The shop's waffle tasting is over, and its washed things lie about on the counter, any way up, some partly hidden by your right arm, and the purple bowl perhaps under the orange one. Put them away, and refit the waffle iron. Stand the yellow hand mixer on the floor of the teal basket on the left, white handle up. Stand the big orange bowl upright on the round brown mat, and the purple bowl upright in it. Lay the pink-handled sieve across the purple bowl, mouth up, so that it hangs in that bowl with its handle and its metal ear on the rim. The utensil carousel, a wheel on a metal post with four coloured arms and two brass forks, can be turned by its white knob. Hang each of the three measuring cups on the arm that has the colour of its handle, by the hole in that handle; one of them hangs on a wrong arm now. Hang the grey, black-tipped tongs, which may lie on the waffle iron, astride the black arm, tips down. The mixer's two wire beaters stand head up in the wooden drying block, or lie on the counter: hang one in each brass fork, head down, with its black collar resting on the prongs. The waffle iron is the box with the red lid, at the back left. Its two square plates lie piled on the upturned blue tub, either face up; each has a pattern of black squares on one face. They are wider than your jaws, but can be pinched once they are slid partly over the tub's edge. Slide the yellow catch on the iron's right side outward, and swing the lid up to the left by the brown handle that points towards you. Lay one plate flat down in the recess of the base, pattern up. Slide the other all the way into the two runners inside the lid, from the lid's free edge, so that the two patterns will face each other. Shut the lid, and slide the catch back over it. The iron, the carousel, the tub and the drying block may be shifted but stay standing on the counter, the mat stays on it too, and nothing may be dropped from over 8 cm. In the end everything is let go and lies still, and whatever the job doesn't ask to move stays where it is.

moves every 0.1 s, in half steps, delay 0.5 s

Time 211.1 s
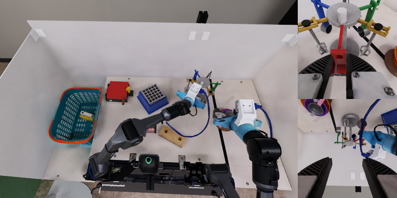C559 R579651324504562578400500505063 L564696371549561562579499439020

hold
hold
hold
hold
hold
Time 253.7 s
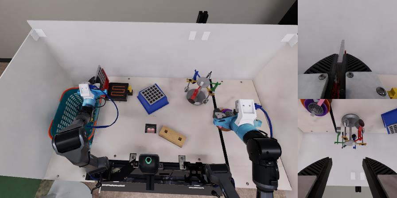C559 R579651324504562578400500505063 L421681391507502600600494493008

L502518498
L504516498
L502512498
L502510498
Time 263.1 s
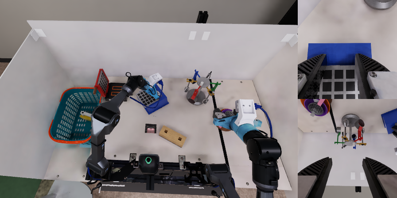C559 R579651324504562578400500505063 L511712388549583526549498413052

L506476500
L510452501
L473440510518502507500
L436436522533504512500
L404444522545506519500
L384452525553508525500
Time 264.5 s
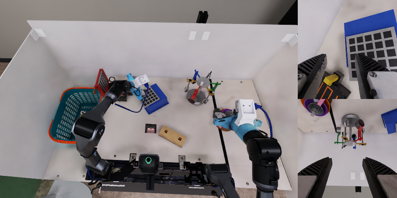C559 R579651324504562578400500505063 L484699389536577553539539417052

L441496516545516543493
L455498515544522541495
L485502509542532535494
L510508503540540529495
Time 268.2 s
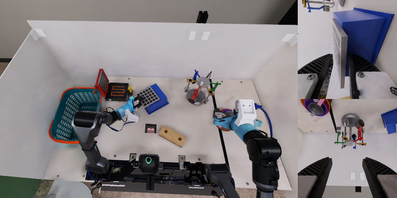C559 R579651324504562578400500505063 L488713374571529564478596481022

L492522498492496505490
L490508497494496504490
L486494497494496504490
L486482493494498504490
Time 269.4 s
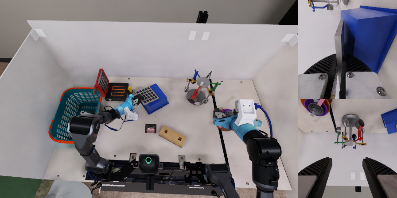C559 R579651324504562578400500505063 L487707374570530565476595482008

L512462499512506493493
L512462499512508493493
L512462499512508493493
L512464499512506495493
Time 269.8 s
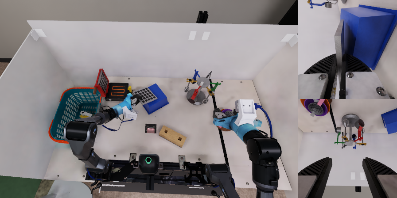C559 R579651324504562578400500505063 L485705373568535565474594476008

L512464499512506495493
L510468501510504495493
L508476501508504495493
L506484502506502498493
L502492502
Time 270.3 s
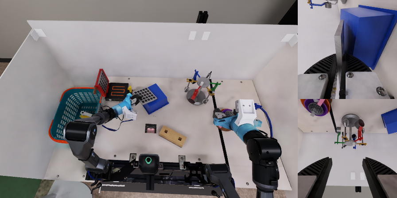C559 R579651324504562578400500505063 L485705373568535564474594476008

L500496504
L498498504
hold
hold
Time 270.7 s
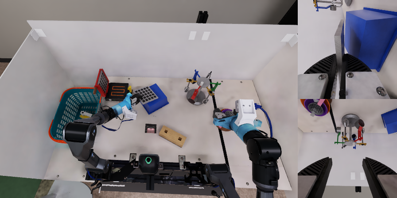C559 R579651324504562578400500505063 L486702373570531564476595480008

hold
L467494508508484499493
L433488514514468497493
L401486516520454497493
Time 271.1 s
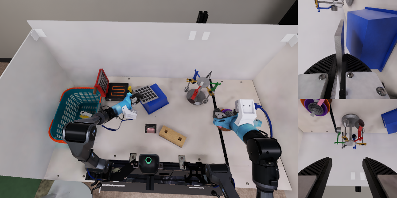C559 R579651324504562578400500505063 L486701373570530564476595482008

L383488519522446499493
L375494514520444505493
L373498510515442509493
L379506506509444511493
L385512505505444510493
L401520510500448506493
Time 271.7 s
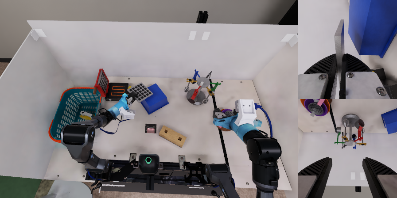C559 R579651324504562578400500505063 L474699375556523580479597487008

L413524515494448502493
L447534519486456493493
L471546522481462487493
L493558522477468483493
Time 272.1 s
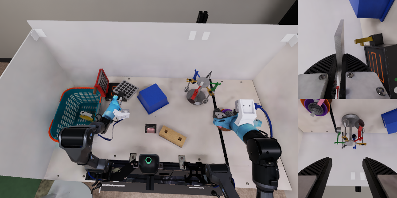C559 R579651324504562578400500505063 L457699377530519593478597487008

L505566516475470480493
L510568507481480487493
L506566500487488491493
L504548498492496498493
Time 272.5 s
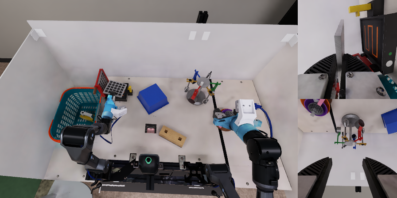C559 R579651324504562578400500505063 L444701379502521598483596479008

L506524500
L506508500
L504504500
L504506500
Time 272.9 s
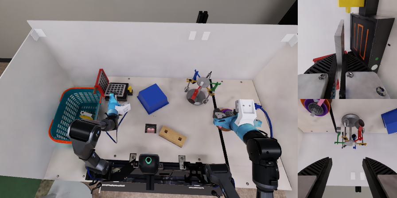C559 R579651324504562578400500505063 L443710382490532594496594468008

L504506500
L504506500
L504504498
L504502498
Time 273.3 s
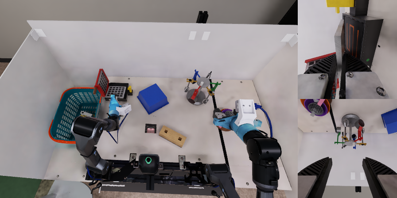C559 R579651324504562578400500505063 L444714382489534593496594465008

hold
hold
hold
hold
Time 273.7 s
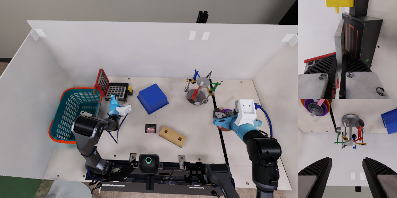C559 R579651324504562578400500505063 L444714382489534593497594465008

L500508500
L500514500
L500512500
L500512498
L502512498
L502512498500500498493
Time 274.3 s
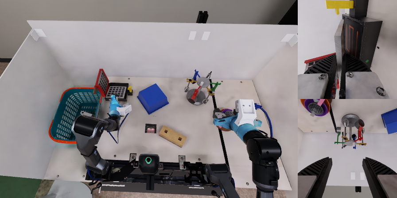C559 R579651324504562578400500505063 L444714382489534593497594466008

L502508498
L502506498
L502506496
L500506496
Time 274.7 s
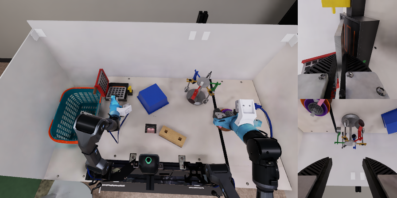C559 R579651324504562578400500505063 L444716382488534593497594466008

L500506496
L500506498
L500504498
hold
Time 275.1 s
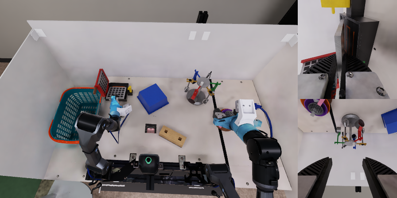C559 R579651324504562578400500505063 L444717382488533594498594466008

hold
L500502498500500500514
L500502498500500500508
L500500498500500500519
L500502498498500500513
L500502498498500500523
L500502498498500500517
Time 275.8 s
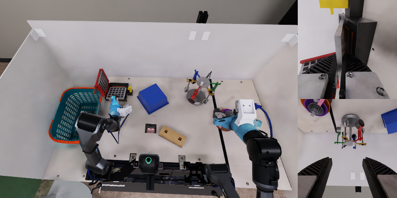C559 R579651324504562578400500505063 L444717382488534593498594466009

L500502498498500500524
L500502498498500500516
L500500498500500500523
L500500498500500500516
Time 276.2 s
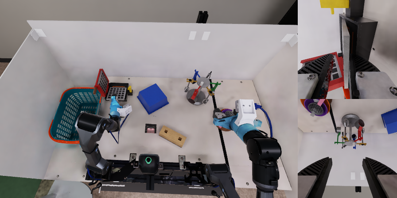C559 R579651324504562578400500505063 L444717382488533594498594466033

L500498500500500500508
hold
L501498484
L504500468
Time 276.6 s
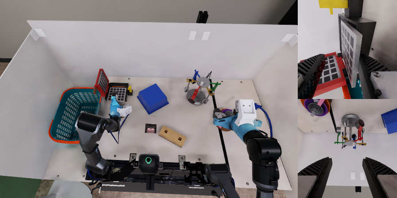C559 R579651324504562578400500505063 L444717382489534593498594466063

L505500458
L501498456498500500500
L492504465488504497479
L485512477478506497479
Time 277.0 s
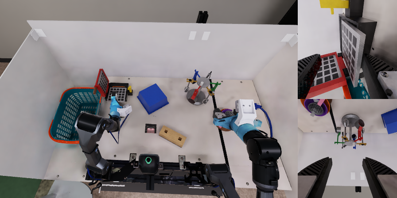C559 R579651324504562578400500505063 L444717382489534593498594466075

L487524481470510496460
L489530479464514498470
L493530480464516498460
L495526484466516496472
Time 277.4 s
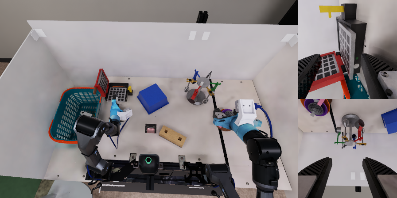C559 R579651324504562578400500505063 L445717374491536593497593464066

L499516492478512497487
L498508498490506497500
hold
L498498506
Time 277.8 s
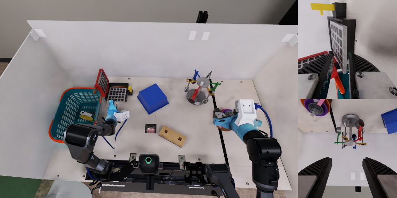C559 R579651324504562578400500505063 L443719371496550587497587450020

L498498506
L496498506
L496500504
hold
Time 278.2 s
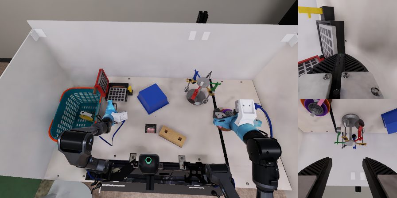C559 R579651324504562578400500505063 L443722369503559580495580441000

hold
hold
hold
hold
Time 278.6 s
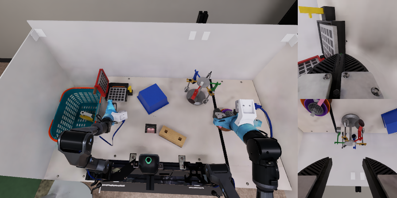C559 R579651324504562578400500505063 L443722369503559581495581441000

L501504510
L503506520
L502504528
L502504528
L500502526
L500504524
L500504524
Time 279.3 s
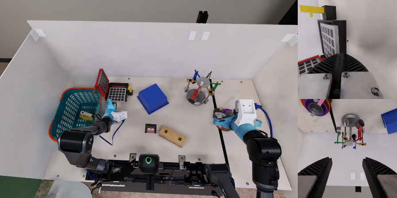C559 R579651324504562578400500505063 L443722371503559581496581441000

L500504524
L501504522
L501504522
L501502520
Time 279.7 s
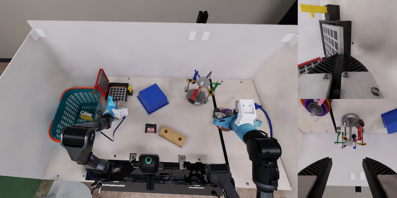C559 R579651324504562578400500505063 L443722376503558581496581442000

L501502518
L501502516
L501502516
L501502512
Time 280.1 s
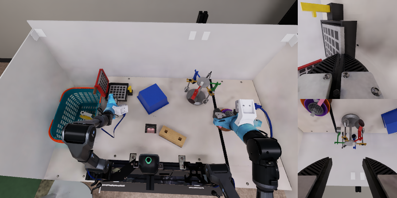C559 R579651324504562578400500505063 L443722380503559581496581441000

L502500506
hold
hold
hold
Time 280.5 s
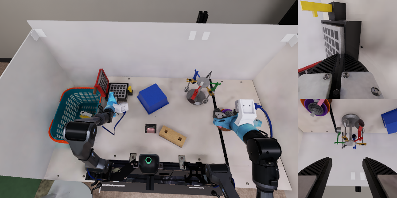C559 R579651324504562578400500505063 L443722383503559581496581441000

L501484486
L502466472
L492444475497492488500
L479432485492480473500
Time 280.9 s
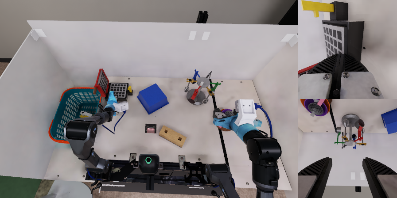C559 R579651324504562578400500505063 L444721384503559581496581441000

L473424490486470461514
L468414494487466457507
L465410484487462455507
L465410476485462455500
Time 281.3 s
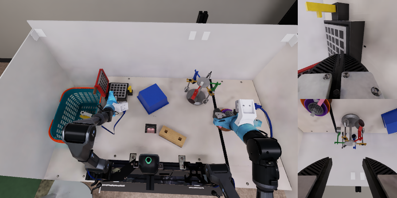C559 R579651324504562578400500505063 L443718382503559580496580441000

L464414466485460453511
L464418460485458453508
L465432458485456455511
L467442458485456455508
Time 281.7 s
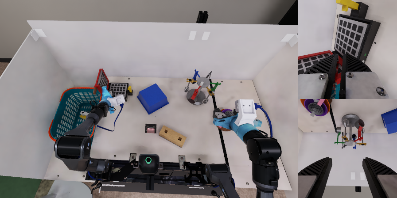C559 R579651324504562578400500505063 L439706381502564577521575437008

L468456464487456457511
L468466470487456459508
L473476478489456459511
L475484484489458459507
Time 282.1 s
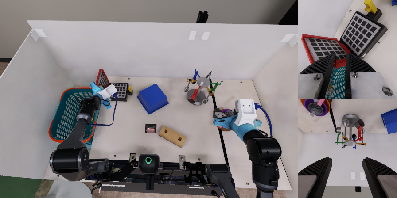C559 R579651324504562578400500505063 L433692377501570571552561440019

L478496493490460461507
L480504499490462461500
L482510501490464461500
L482510503490464461500
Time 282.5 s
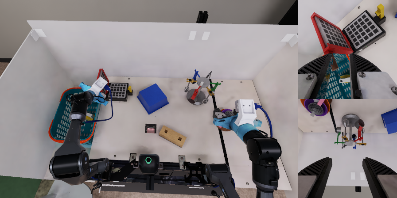C559 R579651324504562578400500505063 L425684371500576565580539455035

L484508503490466463500
L486506503490466465500
L494504502493478478500
L502502500497488486500
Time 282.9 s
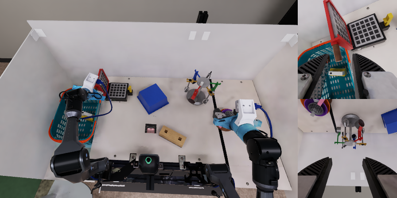C559 R579651324504562578400500505063 L421684370500579561593522471041

L506502500500496494500
L506500502
L506500502
L504500502
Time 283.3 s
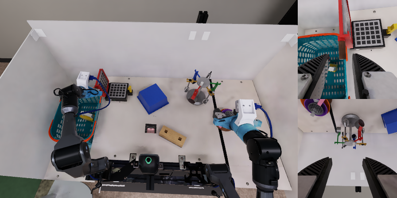C559 R579651324504562578400500505063 L417685371503582557599504489041

L504500502
hold
hold
hold
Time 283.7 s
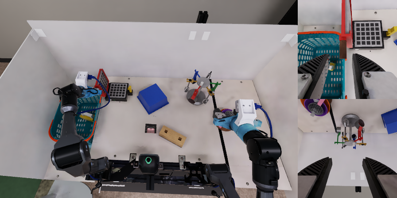C559 R579651324504562578400500505063 L417685370503583556600501492041

hold
L503522516
L504546530500502498500
L504552534
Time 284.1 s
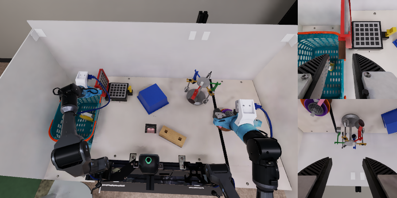C559 R579651324504562578400500505063 L418685371504582556600500493041

L506546528
L505524518
L503508508
L504502504502502500471
L504500502500502500471
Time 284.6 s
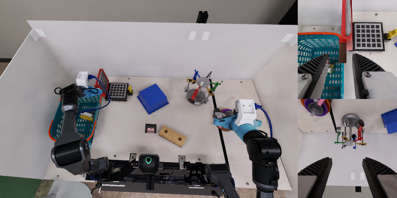C559 R579651324504562578400500505063 L417689373504582557600499494041

L504502500500502502483
hold
hold
hold
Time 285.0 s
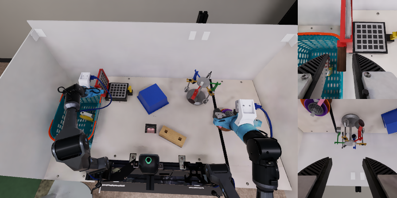C559 R579651324504562578400500505063 L417693376505582557600498494035

L522498499500500500507
L542494499
L558496498
L564498496
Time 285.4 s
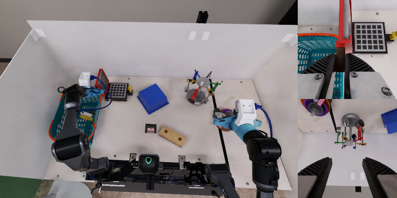C559 R579651324504562578400500505063 L418693376505582557600499493016

L562502496
L558506498
L554512497
L552514497
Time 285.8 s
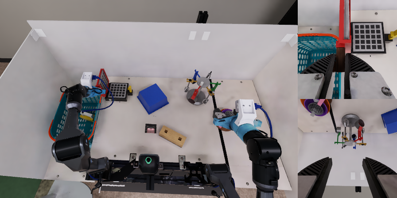C559 R579651324504562578400500505063 L421693376504582557600500493016

L548516497
L544518499502500500500
L542522499
L544528499
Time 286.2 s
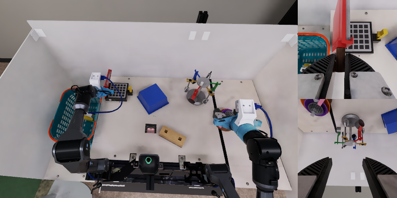C559 R579651324504562578400500505063 L432694376506583556600498493016

L542532499
L540534499
L536538498
L532540498
